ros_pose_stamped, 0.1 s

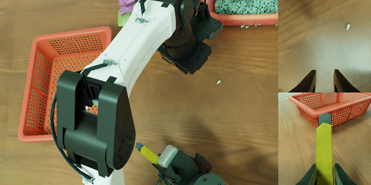R 172 190 79, 46 85 -26, 88 -48 0, 20. L 387 147 102, 4 -1 -100, -58 -81 -2, 20. Camera -1 -2 852, 38 30 -88, 14 -95 -27
right_pose: {position: {x: 0.1723, y: 0.1902, z: 0.0787}, orientation: {x: -0.681, y: -0.406, z: -0.524, w: 0.311}}
right_gripper: {position: 0.0196}
left_pose: {position: {x: 0.3868, y: 0.1470, z: 0.1016}, orientation: {x: -0.952, y: 0.305, z: -0.019, w: 0.002}}
left_gripper: {position: 0.0203}

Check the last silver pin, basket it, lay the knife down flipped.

right_pose: {position: {x: 0.1721, y: 0.1901, z: 0.0786}, orientation: {x: -0.681, y: -0.406, z: -0.524, w: 0.310}}
right_gripper: {position: 0.0000}
left_pose: {position: {x: 0.3997, y: 0.0993, z: 0.0485}, orientation: {x: -0.956, y: 0.294, z: -0.003, w: 0.000}}
